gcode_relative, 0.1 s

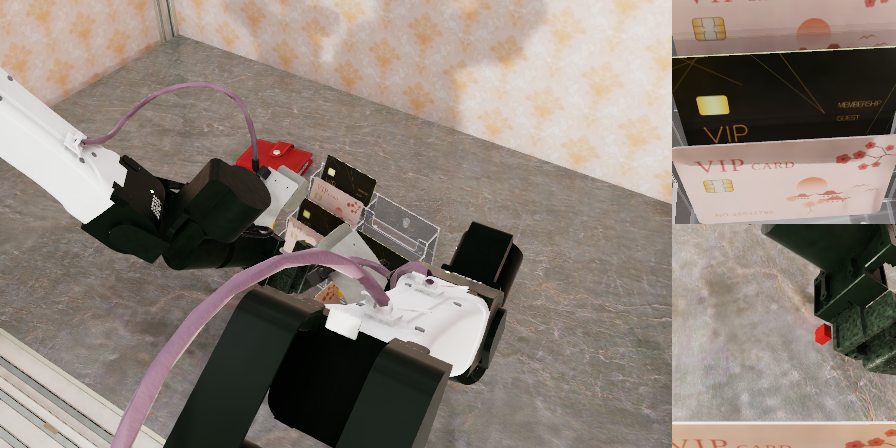R 232 -144 126, 11 88 -47, 99 -13 0, 85. L 360 -15 59, 81 -17 -56, -19 -98 2, 92. Camera -122 -392 652, 62 40 -68, 54 -84 0

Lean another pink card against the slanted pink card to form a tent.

T1 G91 G1 X0.0 Y0.0 Z0.0 A0.0 B0.0 C0.0 S81.3
T2 G91 G1 X5.3 Y-2.5 Z-0.6 A0.1 B-0.3 C0.4 S93.0
